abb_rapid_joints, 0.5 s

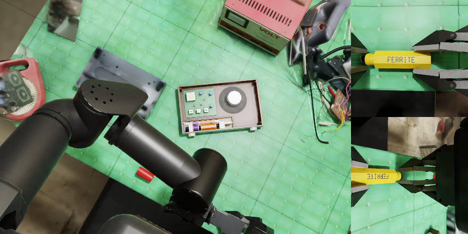R joints -15 -61 81 -92 -14 -18 22, 168 -144 21, -1 79 -61, 100 1 0, 25. L joints -50 8 -104 -98 78 73 33, 165 -43 24, 1 -8 -100, -100 -2 -1, 19. Camera 202 35 1059, 14 8 -99, 48 -88 0
T_ROB_R: MoveAbsJ [-15.2,-60.8,81.3,-91.6,-14.4,-18.5,22.1], vmax, fine, tool0;
T_ROB_R: g_MoveTo 25.0;
T_ROB_L: MoveAbsJ [-49.7,8.2,-103.5,-97.8,78.3,72.8,33.4], vmax, fine, tool0;
T_ROB_L: g_MoveTo 19.2;

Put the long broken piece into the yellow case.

T_ROB_R: g_MoveTo 0.0;
T_ROB_L: MoveAbsJ [-54.8,24.7,-104.4,-112.1,76.1,71.1,29.7], vmax, fine, tool0;
T_ROB_L: g_MoveTo 24.2;
